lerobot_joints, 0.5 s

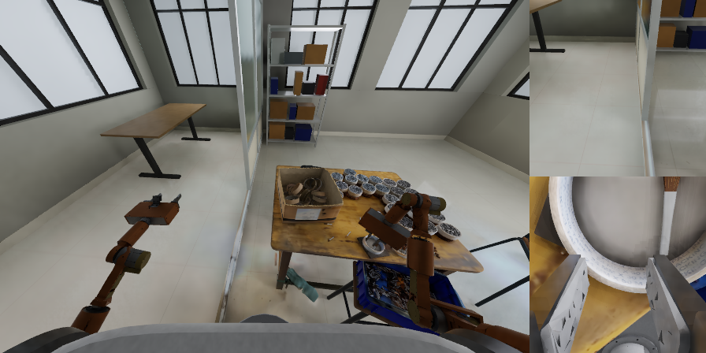R joints 115 -85 -58 -106 6 130 38, 454 -490 57, -1 0 -100, -80 -61 1, 22. L joints 88 103 -90 -116 23 31 -20, 590 446 204, 99 -2 -16, -2 -100 -1, 84. Base. Camera 117 0 719, 77 0 -64, 0 -100 0
{"right_j1.pos": 115.5, "right_j2.pos": -84.5, "right_j3.pos": -57.9, "right_j4.pos": -106.3, "right_j5.pos": 6.2, "right_j6.pos": 129.8, "right_j7.pos": 38.4, "right_grip.pos": 26, "left_j1.pos": 87.9, "left_j2.pos": 102.9, "left_j3.pos": -90.1, "left_j4.pos": -115.9, "left_j5.pos": 23.1, "left_j6.pos": 30.8, "left_j7.pos": -19.7, "left_grip.pos": 100, "forward.pos": 0.0, "left.pos": 0.0, "turn_left.pos": 0.0}

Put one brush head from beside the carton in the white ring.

{"right_j1.pos": 123.2, "right_j2.pos": -93.4, "right_j3.pos": -68.3, "right_j4.pos": -104.1, "right_j5.pos": -1.9, "right_j6.pos": 130.1, "right_j7.pos": 47.3, "right_grip.pos": 26, "left_j1.pos": 87.9, "left_j2.pos": 102.9, "left_j3.pos": -90.1, "left_j4.pos": -115.9, "left_j5.pos": 23.1, "left_j6.pos": 30.8, "left_j7.pos": -19.7, "left_grip.pos": 100, "forward.pos": 0.0, "left.pos": 0.0, "turn_left.pos": 0.0}
